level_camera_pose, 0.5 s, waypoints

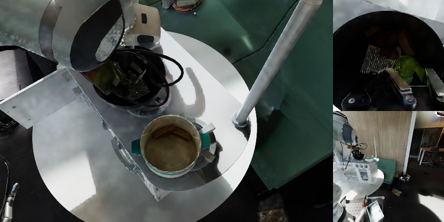R -118 516 368, -8 99 12, -75 -14 64, 51. Camera 805, -1 89 45, 100 1 0
R471629342492599512425486564051

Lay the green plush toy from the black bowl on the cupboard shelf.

R470629342492599512424486564011
